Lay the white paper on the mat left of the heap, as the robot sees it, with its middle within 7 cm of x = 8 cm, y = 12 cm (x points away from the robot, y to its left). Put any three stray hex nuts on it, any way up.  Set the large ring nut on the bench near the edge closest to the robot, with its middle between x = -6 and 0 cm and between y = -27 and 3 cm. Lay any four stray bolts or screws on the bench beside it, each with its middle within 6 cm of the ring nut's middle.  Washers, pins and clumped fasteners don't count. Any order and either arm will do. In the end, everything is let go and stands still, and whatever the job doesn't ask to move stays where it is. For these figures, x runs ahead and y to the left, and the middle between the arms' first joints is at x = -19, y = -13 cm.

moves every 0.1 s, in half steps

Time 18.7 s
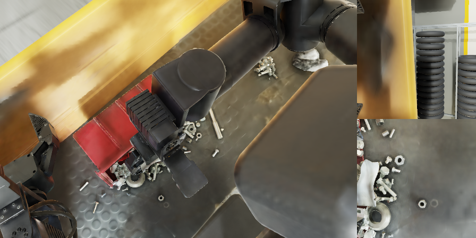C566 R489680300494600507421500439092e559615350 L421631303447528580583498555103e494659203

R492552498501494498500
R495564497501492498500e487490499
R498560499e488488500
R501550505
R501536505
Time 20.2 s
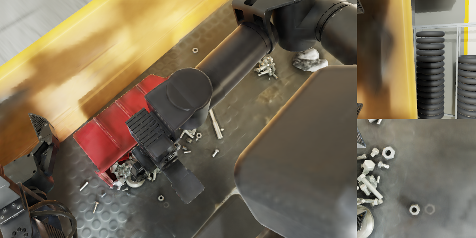C566 R489691299495600507423501436077e557614349 L421631303447528580583498555103e494659203

R511442486
R506464490e498476511
R499486497e496482507
R500498504
hold
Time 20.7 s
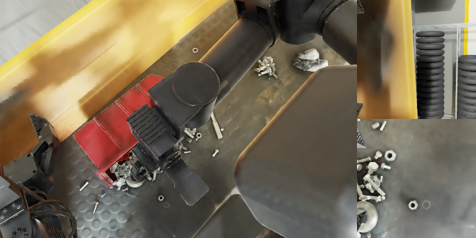C566 R490686298495600507423500436077e556612350 L421631303447528580583498555103e494659203

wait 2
R491502480498502503490
R477504461494504506490
R468504444493506508490
R464504444493508508490
R462504438490506508490e464510471
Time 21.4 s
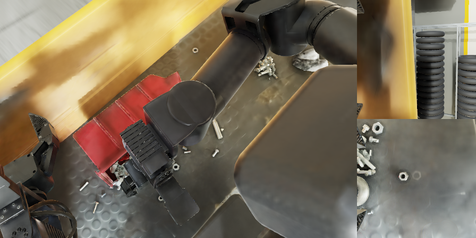C566 R483686287489599502420493440077e551615345 L421631303447528580583498555103e494659203

R461506440492508509490e465510470
R465506442493508508490
R464506439493506508490
R463508441493506508490
R462512438493508508490
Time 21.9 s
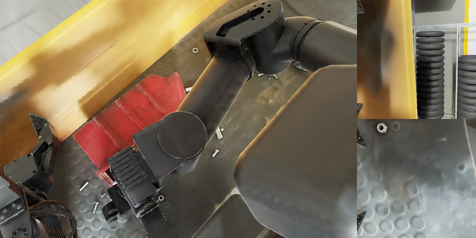C566 R473688272482598497417483447077e543619337 L421631303447528580583498555103e494659203

R468518444493508508490
R475520452492506505490
R481518465495504504490
R487522478
R494526487e505526480
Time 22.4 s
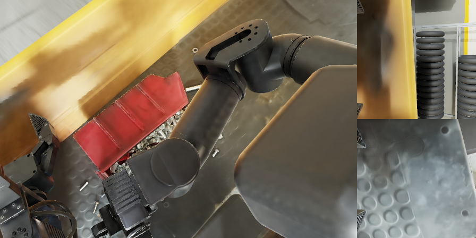C566 R468692263477597494416477450077e539623330 L421631303447528580583498555103e494659203

R494524494e507526484
R496518491
R495512492
R498510496
R498512499
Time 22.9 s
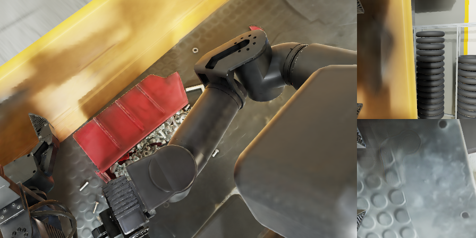C566 R467696261478597494416478451077e540627327 L421631303447528580583498555103e494659203

R497512501
R499512502e511518493
R500510500e511520493
R501508498498502499518
R499502502498502499518
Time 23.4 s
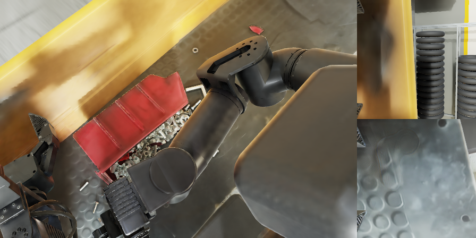C566 R467698261478597493416478450083e541629326 L421631303447528580583498555103e494659203

R498502503500502500515
R498500503500502500507
hold
hold
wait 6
R503486499
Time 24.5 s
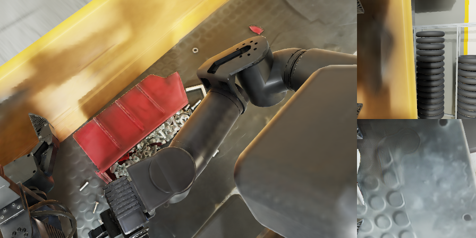C566 R467698262478597494415478451094e542629326 L421631303447528580583498555103e494659203

R506472501
R513460510500500500460
R523460520500500496460
R534472532502502489460
R543484537503504488460
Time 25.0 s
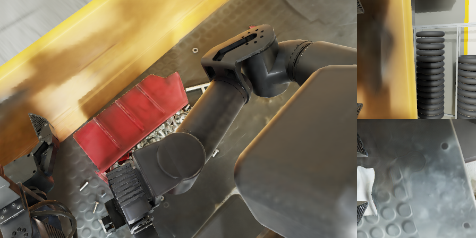C566 R474691267484599495414483453052e544627331 L421631303447528580583498555103e494659203

R548492540503504488475
R549494539503502488485
R528496524502500492495
R524498519501500494500e501476522
R527498521501502494500e502472524
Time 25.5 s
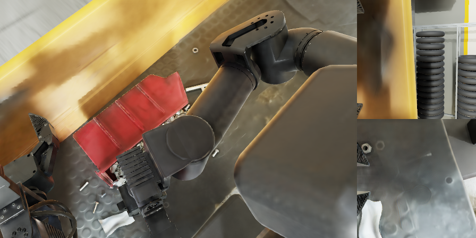C566 R483690275492600497411492455033e547624337 L421631303447528580583498555103e494659203

R526498527504502493500
R523498516503500495500
R519500511500500496500
R517500510
R514500508500500496500e494474515
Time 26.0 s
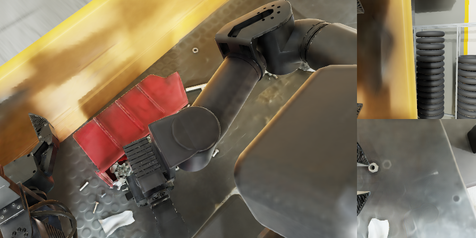C566 R488690279497600498410496456033e550622340 L421631303447528580583498555103e494659203

R513498505e490470513
R508496510
R512500507502498497500
R512502507
R509500505
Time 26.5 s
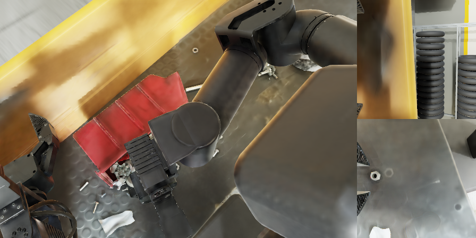C566 R490690281499600500410499456033e549618342 L421631303447528580583498555103e494659203

R506500501e492482505
R504500498e491484504
hold
R502500497
R503500495
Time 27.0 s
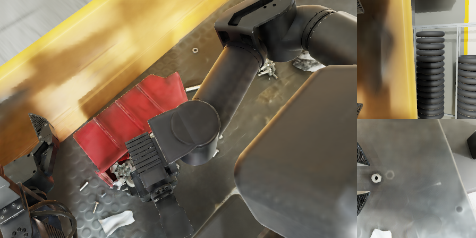C566 R490690281499600500410499456033e549616343 L421631303447528580583498555103e494659203

R502500497
hold
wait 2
R503508495501488498495
R505516491501474498495
R503520495501470498500
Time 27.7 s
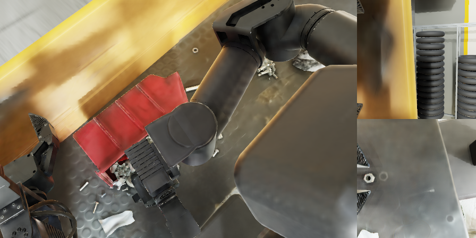C566 R491692280500600500417499444029e548615343 L421631303447528580583498555103e494659203

R504522498501472498500
R503522499500480500500
R502524501500486500500
R501522503501494498500
R500518504
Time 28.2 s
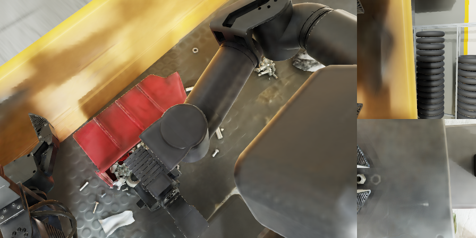C566 R492697279500600500426500433029e547615343 L421631303447528580583498555103e494659203

R499510502502500501480
R499506502502500501480
R502504501500500500485
R501502503500500500495
hold
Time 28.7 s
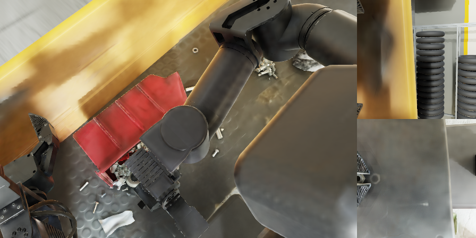C566 R492698279500600500426500433012e547615343 L421631303447528580583498555103e494659203

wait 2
R501488503500502500504
R501474503
R497456501
R497446501
R495464501
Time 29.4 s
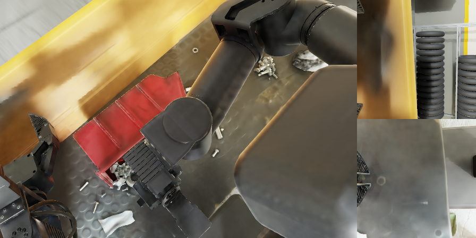C566 R492690279500600500425500433012e547612344 L421631303447528580583498555103e494659203

R495486501
hold
hold
R480498490498504503500
R463498480493508508500
R449500472491512511500
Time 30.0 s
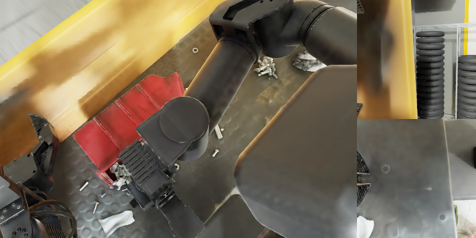C566 R487689277496600497423495436012e545613343 L421631303447528580583498555103e494659203

R443502471493514512500
R442500465493514512500
R442500465490514513500
R442502468490514513500
R444502469491514511500
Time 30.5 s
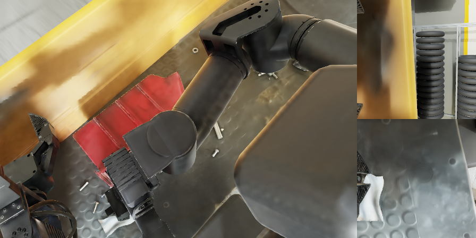C566 R472689269484598491417482448012e541617337 L421631303447528580583498555103e494659203

R447504468491512511500e492532467
R455506473494510510500e495534469
R468508476493508508500
R474512482495506504500
R480516490
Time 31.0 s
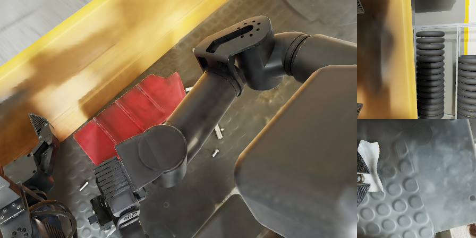C566 R463691264477597488415474455012e540622331 L421631303447528580583498555103e494659203

R486516492499502502500
R491514492
R491512495499502502500
R495510497e506516490
R498514499e508518491
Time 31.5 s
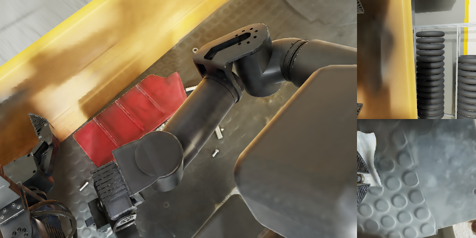C566 R461694263476596487415473456012e539624329 L421631303447528580583498555103e494659203

R501514498
R500512500
R498506499500500500514
R500504500500500500509
R500502500500500500506
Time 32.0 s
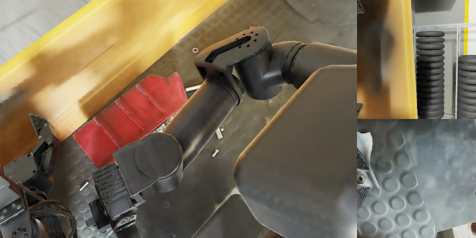C566 R461695263476596487414473456020e540626328 L421631303447528580583498555103e494659203

hold
hold
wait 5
R503486502
R507472504
R513462517503496499512
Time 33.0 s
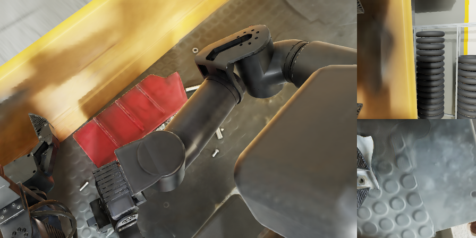C566 R462693263477596487415473455022e541625330 L421631303447528580583498555103e494659203

R522464529504492498512
R536476542505488496509
R543488549506486494500
R547496551507486492500
R547496551507486492500e533492534
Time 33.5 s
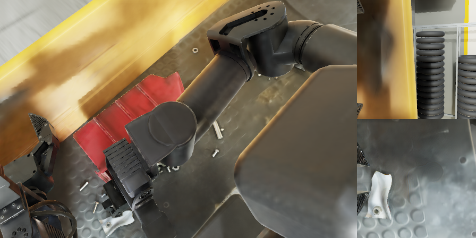C566 R473689274483598490419481444031e546620339 L421631303447528580583498555103e494659203

R548498552507486492500e536492533
R547500551507486492500
R548500549507486492500
R548500549507484492500
R549500550507484492500
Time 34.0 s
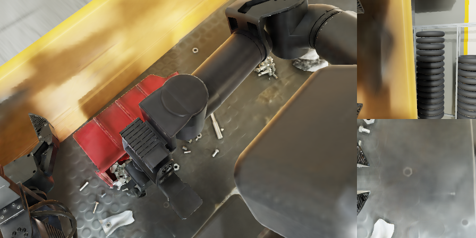C566 R485690286491599494427489432031e554617346 L421631303447528580583498555103e494659203

R547500551507486492500
R530498532503492495500
R524498526505494496500
R527498525505492496500
R528500528503492495500
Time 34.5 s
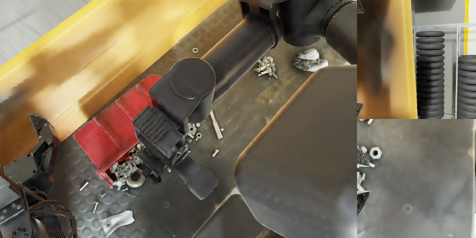C566 R493690295496600498433496426031e559613351 L421631303447528580583498555103e494659203

R520500521502494497500
R516500516503496499500
R515498514501496498500
R513498513502496497500
R509498512
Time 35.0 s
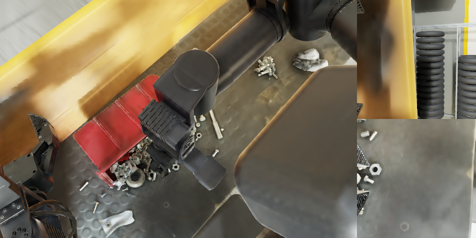C566 R497690298498600499436498424031e562611353 L421631303447528580583498555103e494659203

R508500510501498498500
R510500511501496498500e500482507
R511500509e500480507
R507498511
R504498505
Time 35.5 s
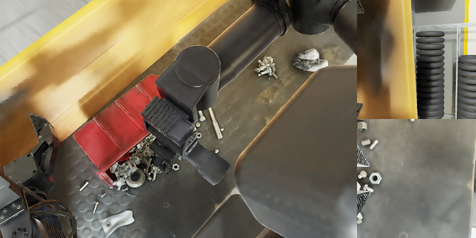C566 R499690301499600500437499422031e563609354 L421631303447528580583498555103e494659203

hold
hold
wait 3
R512506491501496498490
R526512483501496498490
R523528485501496498492
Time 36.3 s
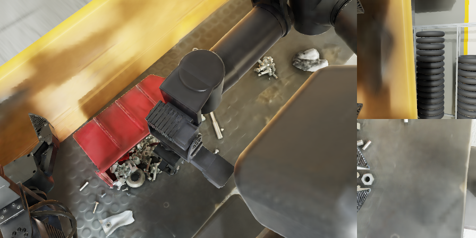C566 R502692299500600500438500421024e563609354 L421631303447528580583498555103e494659203

R514540492
R505536499
R503526499
R498512499500500500488
R498506499500500500488
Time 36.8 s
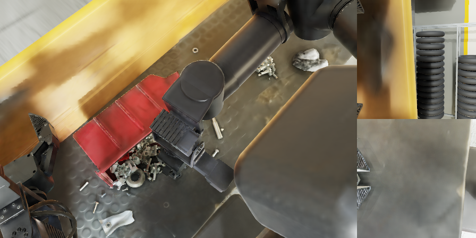C566 R503698298500600500439500421018e564612353 L421631303447528580583498555103e494659203

R498502499500500500491
R499502502502500501495
R499502502502500501494
R500502500500500500494
R500488500500500500504
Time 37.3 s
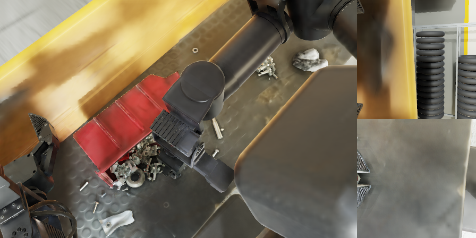C566 R503698298500600500439500421016e563612353 L421631303447528580583498555103e494659203

R502474501
R497456501
R495446501
R495462501
R495484501
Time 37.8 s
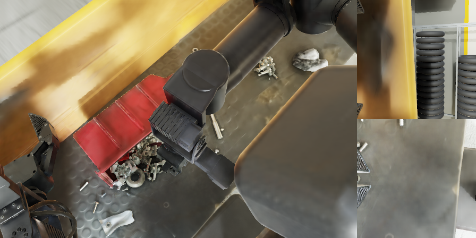C566 R503689298500600500439500421016e563609354 L421631303447528580583498555103e494659203

hold
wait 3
R483498485499506502500
R468498472498510503500
R457500456494512506500
R453502454494516506500
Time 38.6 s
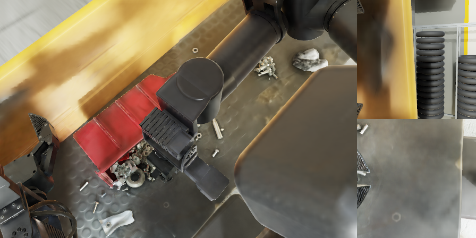C566 R496689292497600498433497426016e559611352 L421631303447528580583498555103e494659203

R451502453494516506500
R450502452494514506500
R450500452496516507500
R450500452496516507500
R452502451494514506500
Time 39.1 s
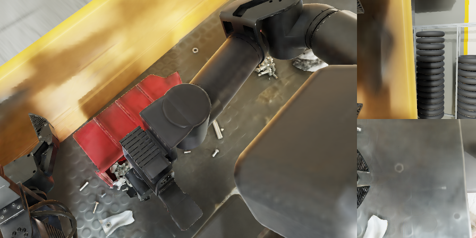C566 R484689280491599495423490437016e550616344 L421631303447528580583498555103e494659203

R450502452494516506500
R451502450494516506500
R451502450494516506500
R455504455494514506500
R462506461497512505500
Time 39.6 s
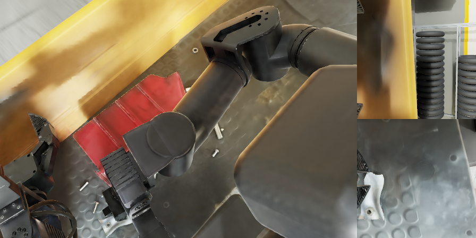C566 R472689269485599492416483449016e542621335 L421631303447528580583498555103e494659203

R469506470498510503500
R478514475498506503500
R484518484
R491518488500502500500
R491514492
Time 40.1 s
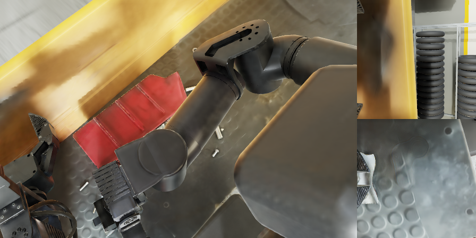C566 R467692264483598491414481453016e539623330 L421631303447528580583498555103e494659203

R492512493499502502500
R496508495e506516490
R499510497e506516490
R499512497
R498514499
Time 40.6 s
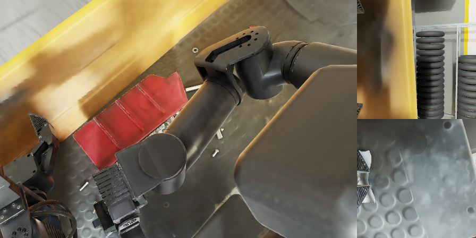C566 R466694264483598491414480454016e540626328 L421631303447528580583498555103e494659203

R500512500
R501508498501500498514
R500504500500500500509
R500502500500500500506
hold
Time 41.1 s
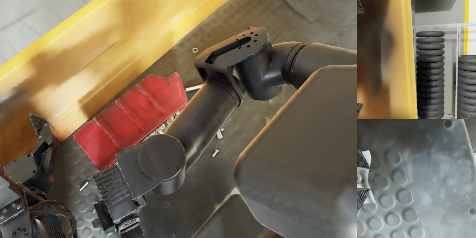C566 R466696264483598491413481454024e540626328 L421631303447528580583498555103e494659203

hold
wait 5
R502486501
R503470502
R515462514500500500508
R529464526500500500508
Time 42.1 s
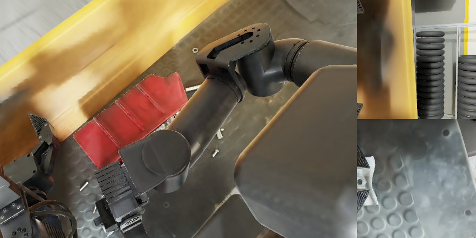C566 R469691265484598491413482453027e542625330 L421631303447528580583498555103e494659203

R542476539500500500506
R551486544501502498500
R555494549
R554496546
R556498547501500498500
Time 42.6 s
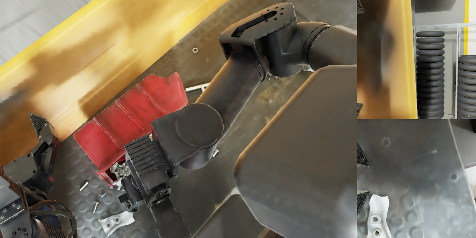C566 R482688276485599492413483454031e553624341 L421631303447528580583498555103e494659203

R557500545502500497500
R554498546
R553498548502500497500
R553498548
R555498549
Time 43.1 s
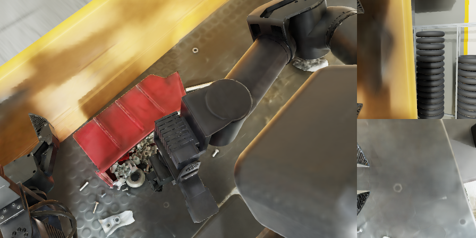C566 R496688288487599494413486454031e567621350 L421631303447528580583498555103e494659203

R554498551501502498500e559472533
R554498551502502497500e559470530
R551498551
R551500551502500497500
R550498553
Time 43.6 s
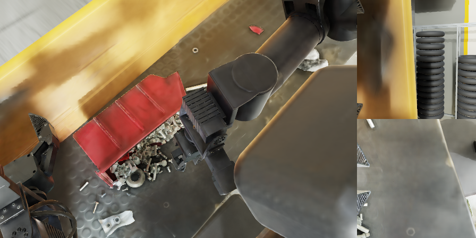C566 R509689301490599495412489454031e583614356 L421631303447528580583498555103e494659203

R548498552499502497500
R549498555
R548496556501502498500
R549496555504502498500
R547496554
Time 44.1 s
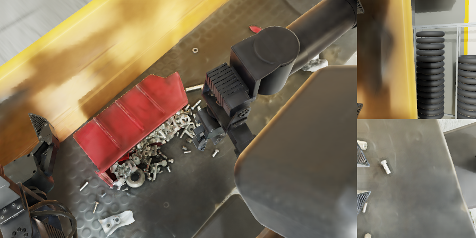C566 R522689314492600496412491454031e600607358 L421631303447528580583498555103e494659203

R545496553501502498500
R546498555
R540498561502502497500e556480489
R538498565e551482488
R533500566
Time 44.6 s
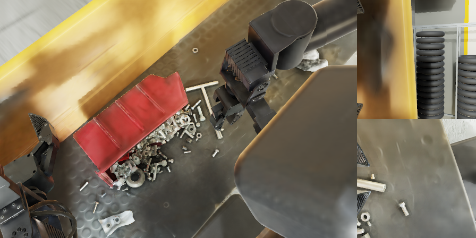C566 R533689328494600496412493454031e613601356 L421631303447528580583498555103e494659203

R531500570502504497500
R522498573504504498500
R515498572
R512500574503502499500
R510500578502504497500
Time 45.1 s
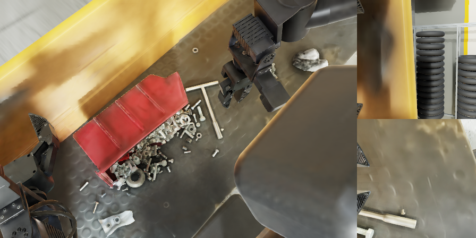C566 R538689345497600498411496454031e618597355 L421631303447528580583498555103e494659203

R504498575
R501498573503502499500
R498498546
R498498538
R500498539
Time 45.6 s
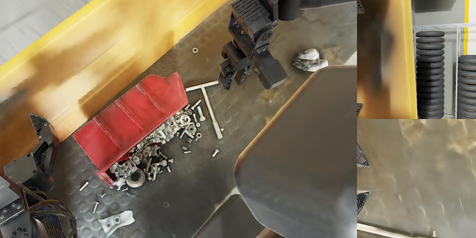C566 R540690358498600499411498455031e617596356 L421631303447528580583498555103e494659203

R499498544501502498500
R498498531
R496498523
R497496521
R498496520
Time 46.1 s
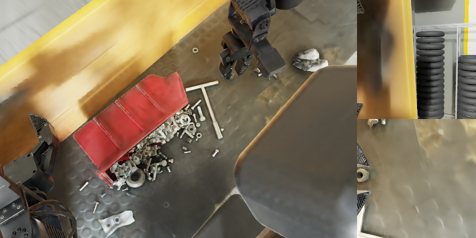C566 R540690365500600499411499455031e615596357 L421631303447528580583498555103e494659203

R497496517e498508499
R496498514e498510499
R497500512
R500500512503500499500
R497498512
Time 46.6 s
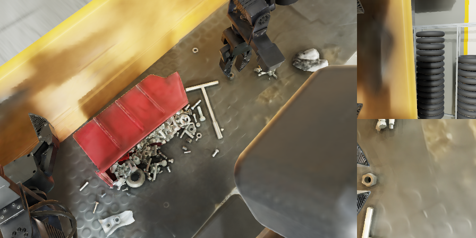C566 R541690368500600500411500455031e614597357 L421631303447528580583498555103e494659203

R496498507
R497498505
R496496502
R497496501
R497496501
R497496501
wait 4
R501506498498486499500
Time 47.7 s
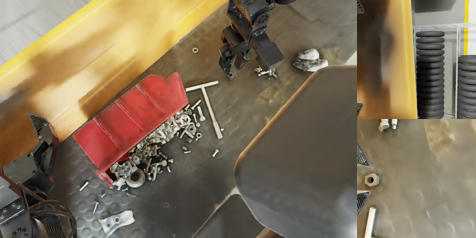C566 R540690369500600500411500453031e614597357 L421631303447528580583498555103e494659203

R500512496498472499500
R499516497500466500500
R500518496500466500500
R501518498500466500500
R501518498498466499500
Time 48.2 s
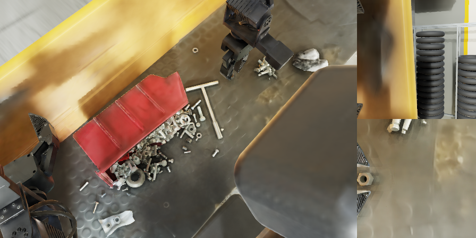C566 R540694368499600500430499429031e609599358 L421631303447528580583498555103e494659203

R501518498498476499500
R500518500500484500500
R501520498500492500500
R501520498
R501514498501500498479
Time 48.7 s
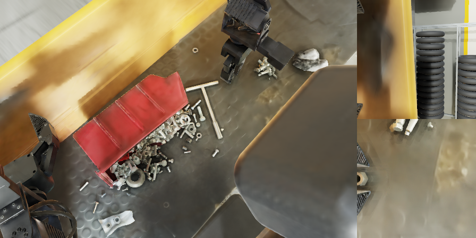C566 R540698368499600500437499422029e606600359 L421631303447528580583498555103e494659203

R500506500501500498479
R499504497498500499483
R500504496498498499493
R500504496498500499493
R502506497500500500493
